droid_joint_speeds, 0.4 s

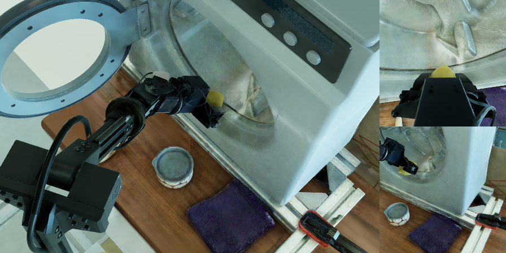R joints 30 5 40 -69 27 94, 320 112 134, 67 -9 -73, -11 -99 2, 38. Camera 27 -174 895, 29 32 -90, 75 -67 0

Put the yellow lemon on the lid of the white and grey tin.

[0.28, -0.01, 0.51, -0.77, 0.14, 1.05, 1.00]
